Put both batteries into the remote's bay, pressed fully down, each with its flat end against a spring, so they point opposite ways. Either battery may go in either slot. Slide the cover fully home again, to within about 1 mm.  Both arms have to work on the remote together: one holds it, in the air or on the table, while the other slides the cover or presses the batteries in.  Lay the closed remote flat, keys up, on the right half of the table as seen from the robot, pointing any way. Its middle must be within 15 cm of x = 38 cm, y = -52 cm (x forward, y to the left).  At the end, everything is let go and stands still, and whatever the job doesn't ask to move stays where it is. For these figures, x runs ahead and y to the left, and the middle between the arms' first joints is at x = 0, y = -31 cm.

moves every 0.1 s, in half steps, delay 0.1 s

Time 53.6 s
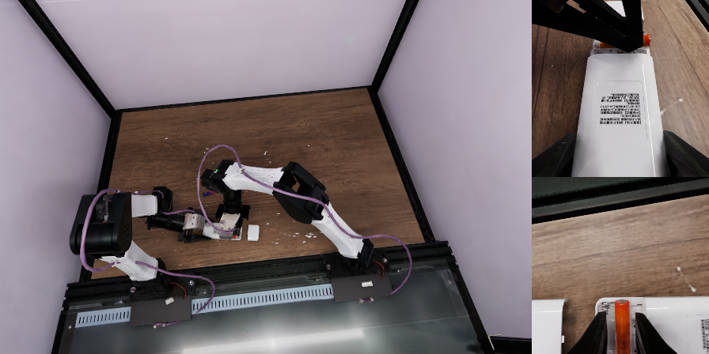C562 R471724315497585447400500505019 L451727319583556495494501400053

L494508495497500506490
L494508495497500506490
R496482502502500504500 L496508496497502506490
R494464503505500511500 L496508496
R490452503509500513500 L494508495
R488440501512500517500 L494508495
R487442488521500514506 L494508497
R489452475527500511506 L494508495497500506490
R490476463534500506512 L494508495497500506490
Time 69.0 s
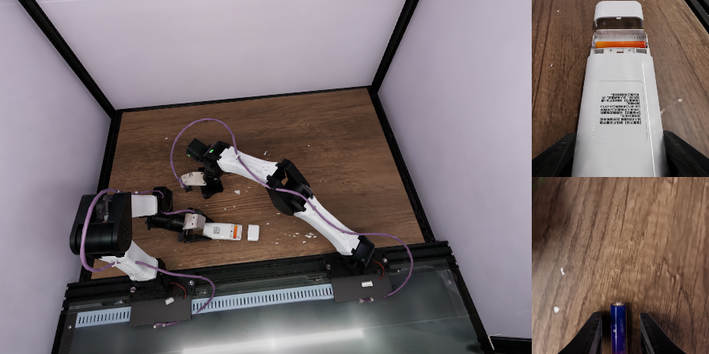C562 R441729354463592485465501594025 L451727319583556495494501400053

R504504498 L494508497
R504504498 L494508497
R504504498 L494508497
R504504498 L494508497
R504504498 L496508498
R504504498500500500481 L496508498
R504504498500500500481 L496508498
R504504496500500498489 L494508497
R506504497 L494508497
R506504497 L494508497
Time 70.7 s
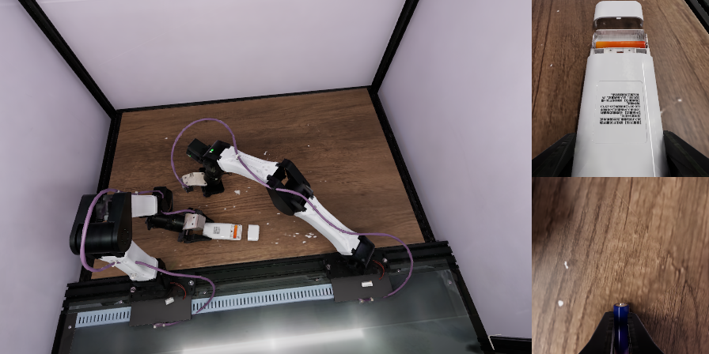C562 R444728353466593484466504594009 L451727319583556495494500400053

R526392485505544491500 L496508498
R520400480505550491490 L496508498
R519412476507554489491 L496508498
R518420480509558491504 L494508497
R522426482511560491500 L494508497
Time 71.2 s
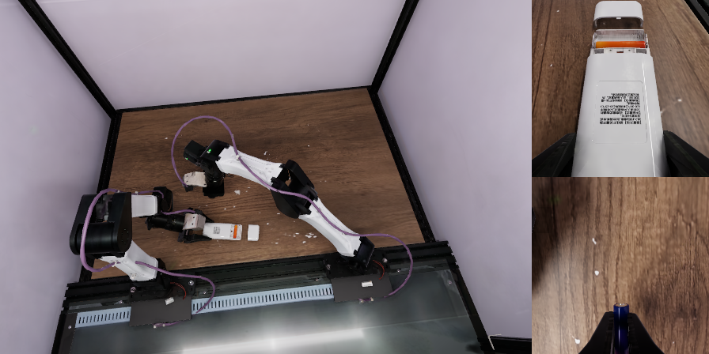C562 R449722348477597491489506599009 L451727319583556495494500400053

R524424485513562493500 L494508497
R519420490516562498490 L496508498
R519420490518564500491 L496508498
R519424488520564502504 L494508497
R519426490522564504500 L494508497
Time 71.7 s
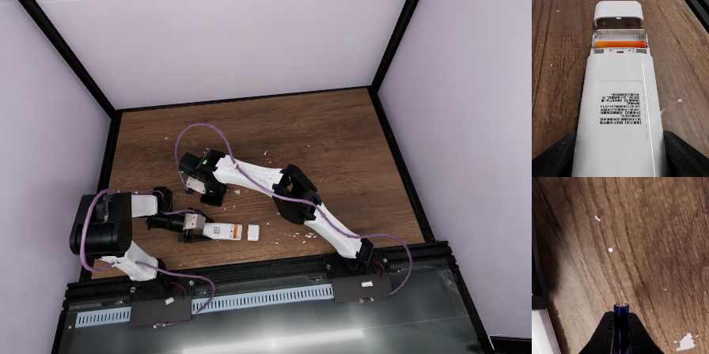C562 R454720343488599502522501598009 L451727319583556495494500400053

R519428490523564509500 L494508497
R515428494525564511490 L496508498
R513430495528564515491 L496508498
R508430497530562520504 L496508498
R509434495532562522500 L494508497
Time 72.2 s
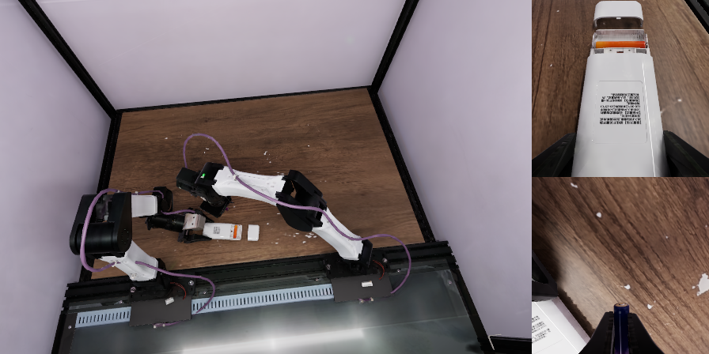C562 R459718337497599515551489585009 L451727319583556495494500400053

R506432497534562524500 L494508497
R504434500535562528490 L494508497
R506436501537562530491 L496508498
R508440501537560532504 L496508498
R506438501538560537500 L496508498
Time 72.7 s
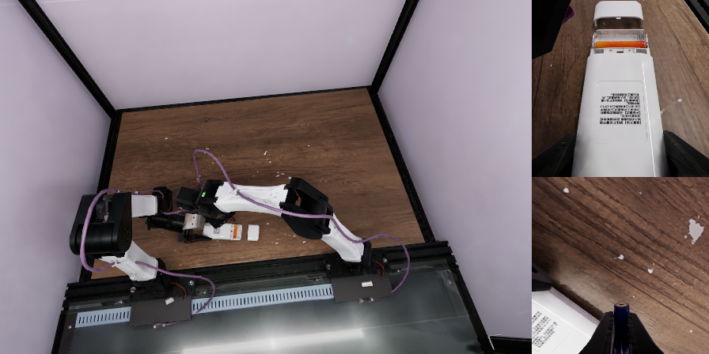C562 R464718332503596529575479563009 L451727319583556495494500400053

R504440500538558539500 L494508497
R504440500540558541490 L494508497
R502442500539556545491 L494508497
R504444500539554547504 L496508498
R504446500539552551500 L496508498
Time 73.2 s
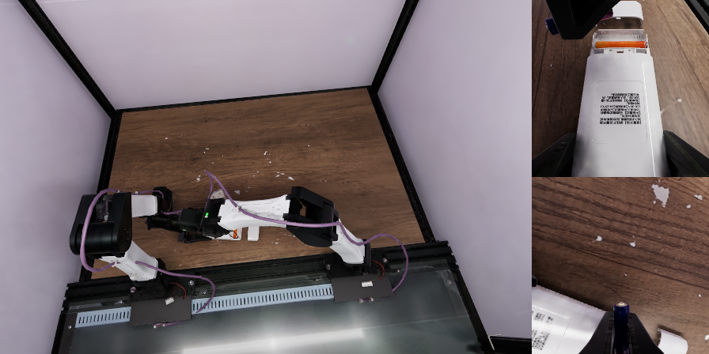C562 R469719327504589545591478535009 L451727319583556495494500400053

R504444500538552553500 L494508497
R502446500538550555490 L494508497
R500446500538548557491 L494508497
R500454504535540550504 L496508498
R497460508531534544500 L496508498
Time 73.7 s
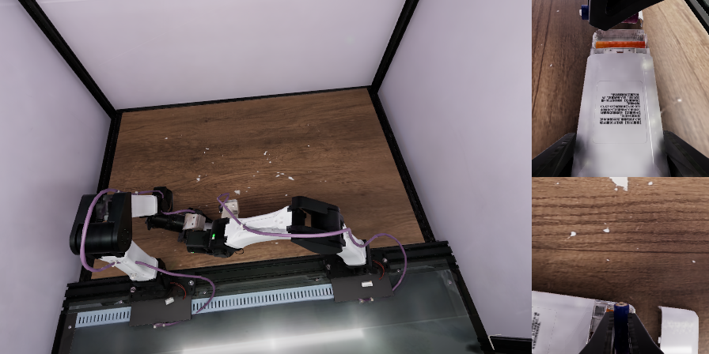C562 R473720322503581559599491508009 L451727319583556495494500400053

R492458513524526535500 L496508498
R490462517519518526490 L494508497
R490468517516512518491 L494508497
R492476517513506512504 L494508497
R494482515513504506500 L496508498
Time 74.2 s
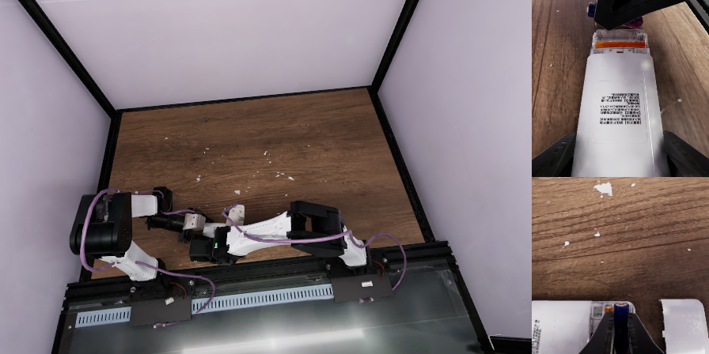C562 R474720322501576565600502497009 L451727319583556495494500400053

R496484514512502503500 L496508498
R496490514512502501490 L494508497
R496494514510502501491 L494508497
R496490514510502501504 L494508497
R494484513510502503500 L496508498
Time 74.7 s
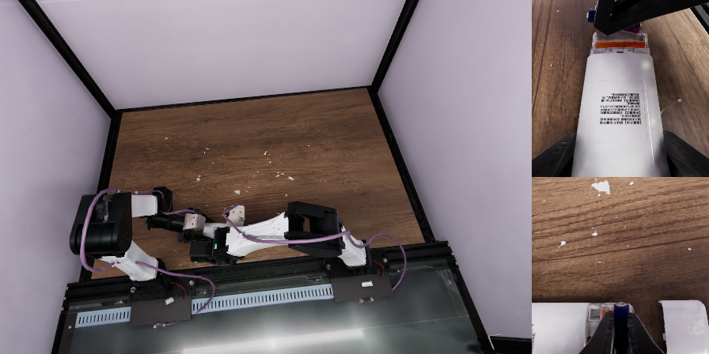C562 R474722322502576565600500496009 L451727319583556495494500400053

R494480513511502505500 L496508498
R492476513511502505490 L496508498
R492476513511502505491 L494508497
R494478513509502505504 L494508499
R493478511509502505500 L494508497
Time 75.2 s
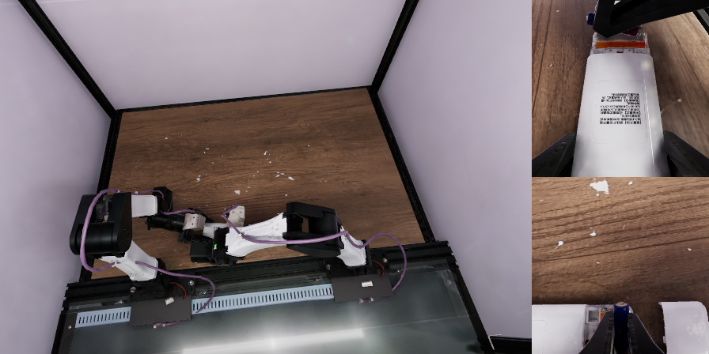C562 R474722322503575566600500496009 L451727319583556495494500400053

R493482507506502505500 L496508498
R493484505504502504490 L496508498
R492488503 L496508498
R492490501500500504504 L494508497
R496492500 L494508499
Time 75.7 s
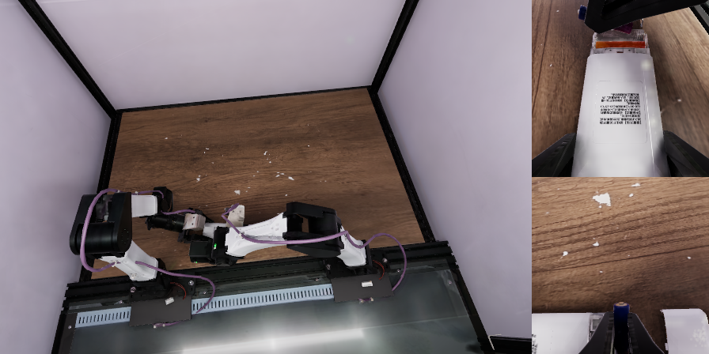C562 R473721323502573569600502495009 L451727319583556495494500400053

R498494500 L494508499
R500496500500500502490 L496508498
R500496500 L496508498
R500496500500500502504 L496508498
R500496500 L494508497
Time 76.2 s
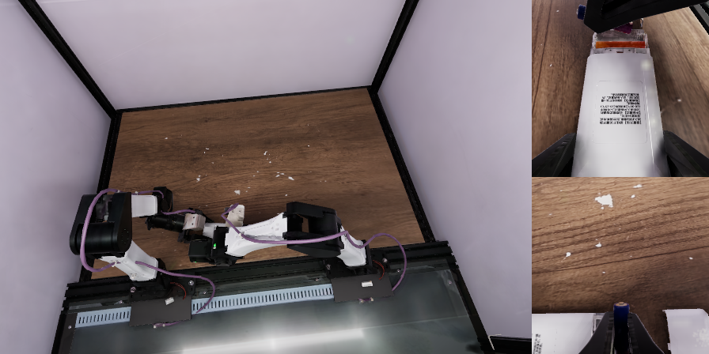C562 R473721323502573569600502495009 L451727319583556495494500400053

R500496500 L494508497
R500496500500500502490 L494508499
R500496500 L496508498
R500496500500500500504 L496508498
L496508498
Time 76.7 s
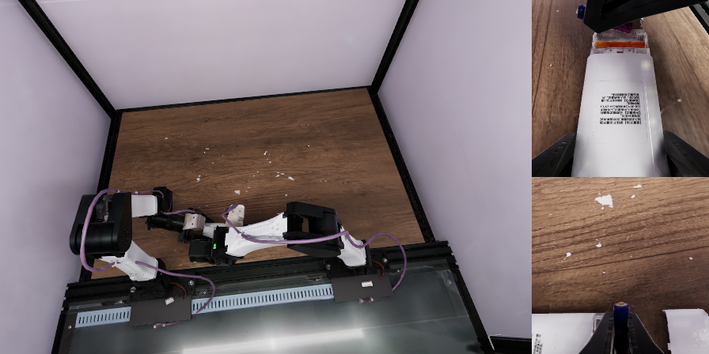C562 R473720323502573569600502495009 L451727319583556495494500400053

L494508499
R500500500500500500490 L494508499
L494508499
R502504496502500498504 L496508498
R505508493 L496508498
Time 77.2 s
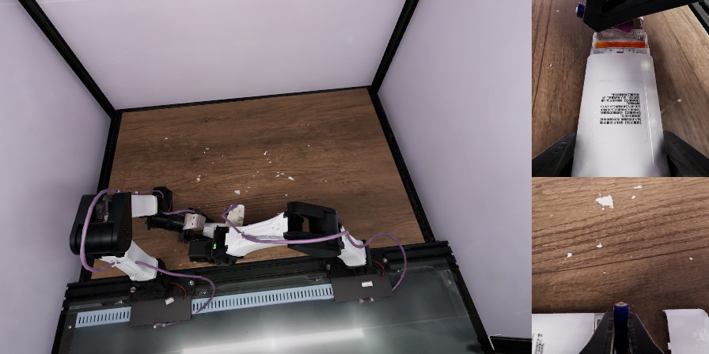C562 R473720323502573569600503495009 L451727319583556495494500400053

R505512493504500496500 L496508498
R507516493503500494490 L494508499
R509520495503500492491 L494508499
R511526495503500490504 L494508499
R511530495503500488500 L496508498
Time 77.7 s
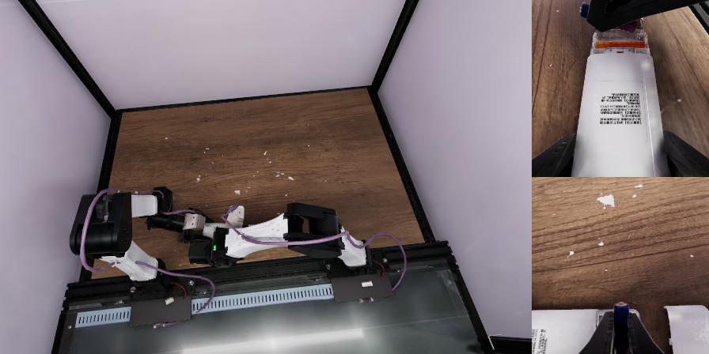C562 R473720323501572569600504495009 L451727319583556495494500400053

R513536493501500488500 L496508498
R513536493502500486490 L496508498
R513534495502500486491 L494508499
R513534495502500486504 L494508499
R512532497501500488500 L494508499
